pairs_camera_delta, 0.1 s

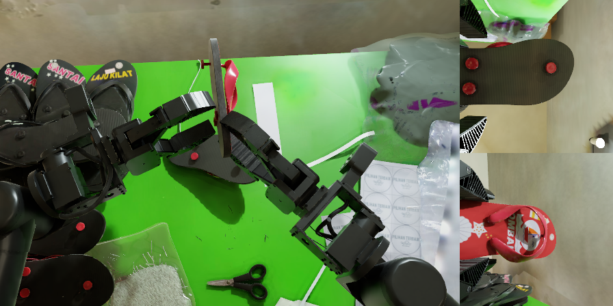R -4 -37 646, -72 -67 18, -6 33 94, 72. L -23 -63 652, 89 -43 18, 4 -32 -95, 96. Camera 848, 0 -31 -95

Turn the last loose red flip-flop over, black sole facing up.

R: position x=+0 y=+0 z=+0 grip=-17 | L: position x=+7 y=-2 z=+3 rotation rx=-0.5 ry=+0.0 rz=+0.0 grip=-1
